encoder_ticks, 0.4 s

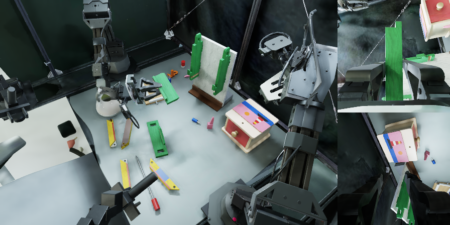R joints -55 -40 12 1 89 -40, 179 -340 357, 37 28 -89, -91 28 -29, 31. L joints -28 22 22 101 86 -31, -8 0 223, 78 -62 10, 22 12 -97, 25. Camera -311 -529 794, 35 55 -76, 84 -55 -1
1417,1598,2185,2063,3060,1592,31,1733,2295,2299,3193,3024,1690,25

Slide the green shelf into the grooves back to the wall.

1419,1617,2178,2055,3056,1601,32,1815,2350,2271,3171,3013,1613,0
